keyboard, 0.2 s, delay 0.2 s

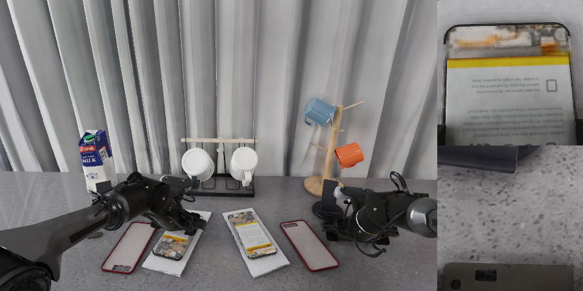R 326 458 501, 8 82 56, 99 -1 -12, 84. L -98 446 524, 16 83 54, 96 0 -29, 64. Camera 476, 0 39 92, 100 0 0

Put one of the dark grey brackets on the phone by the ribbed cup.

R> x1 L> r2 s1 x4
